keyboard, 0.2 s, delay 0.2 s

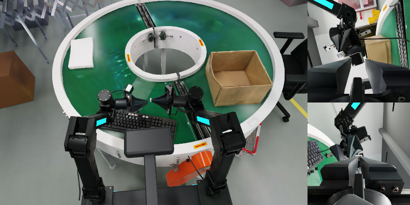R -18 701 495, -100 -5 4, 6 -97 22, 3. L -61 738 510, 100 0 8, -2 98 20, 24. Camera 961, -2 82 57, 100 3 0

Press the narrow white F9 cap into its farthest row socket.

R> a1 f11 w6 k19 q2 l1 x3 L> a1 r1 s1 i1 x1
